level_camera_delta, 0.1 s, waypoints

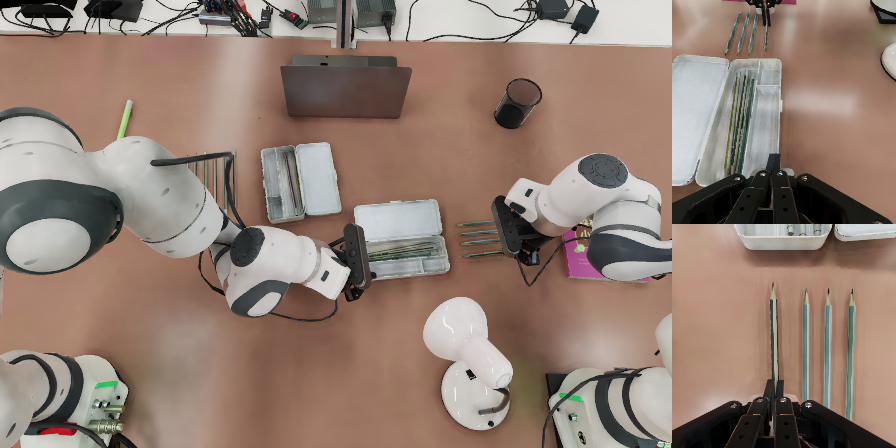R 413 943 341, -8 100 -2, -13 1 99, 5. L 86 926 273, 66 75 7, 10 1 -99, 0. Camera 965, 1 92 39, 100 -1 0

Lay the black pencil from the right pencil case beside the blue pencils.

R504504507502502497495 L497507497499500502501
